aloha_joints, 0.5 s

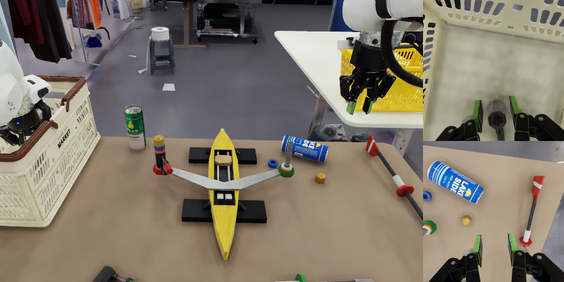R joints 4 18 -3 -89 1 107 -7, 654 -382 193, -1 0 -100, 17 -99 0, 41. L joints -11 14 18 -123 -1 156 -9, 642 489 54, 31 10 -95, 29 -96 -1, 42. Camera -93 -8 585, 83 1 -56, 2 -100 2
[-0.187, 0.241, 0.307, -2.152, -0.023, 2.725, -0.156, 0.48, 0.077, 0.306, -0.052, -1.557, 0.022, 1.868, -0.123, 0.47]

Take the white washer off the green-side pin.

[-0.193, 0.174, 0.315, -2.131, 0.009, 2.642, -0.174, 0.48, 0.087, 0.214, -0.021, -1.708, 0.045, 1.995, -0.195, 0.47]
